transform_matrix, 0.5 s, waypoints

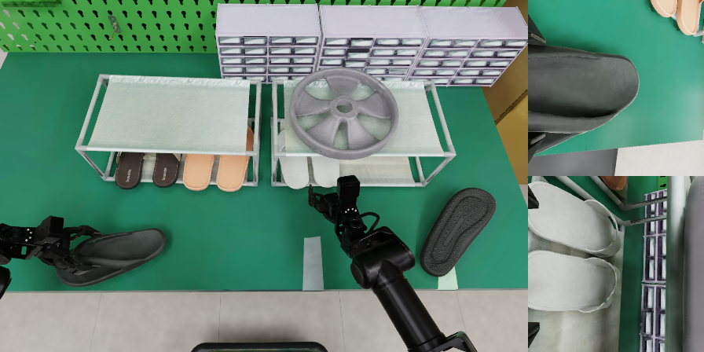R 604 -185 65, 89 15 -42, 16 -99 -1, 99. L 388 432 68, 11 -69 -72, -98 -18 1, 81. Camera 153 1 969, 46 0 -89, 2 -100 1
right matrix: 0.416 0.162 0.895 0.604 0.063 -0.987 0.149 -0.185 0.907 -0.006 -0.421 0.065; gripper: 0.099
left matrix: 0.139 -0.984 0.114 0.388 -0.706 -0.179 -0.685 0.432 0.695 0.015 -0.719 0.068; gripper: 0.081

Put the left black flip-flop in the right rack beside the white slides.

right matrix: 0.281 0.746 0.603 0.496 0.337 -0.665 0.666 -0.128 0.899 0.016 -0.439 0.120; gripper: 0.104
left matrix: -0.039 -0.998 -0.039 0.417 -0.712 0.055 -0.700 0.331 0.701 0.001 -0.713 0.103; gripper: 0.040
